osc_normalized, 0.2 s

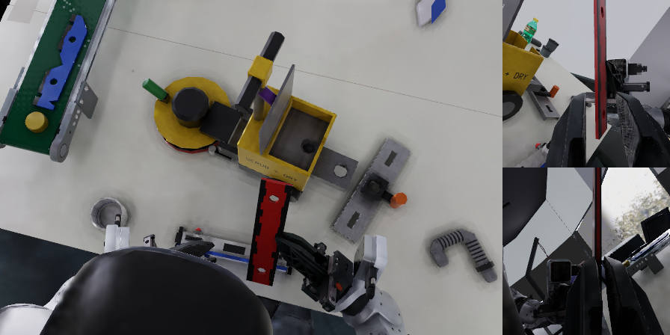R 165 -58 184, 35 84 42, 80 -3 -60, 5. L 129 34 170, 54 -82 20, -74 -36 56, 21. Camera 83 -36 761, 27 7 -96, 24 -97 0

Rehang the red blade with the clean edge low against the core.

[-0.007, 0.003, -0.005, 0.000, 0.000, 0.000, 1.00, -0.001, -0.003, 0.001, 0.000, 0.000, 0.000, 0.48]
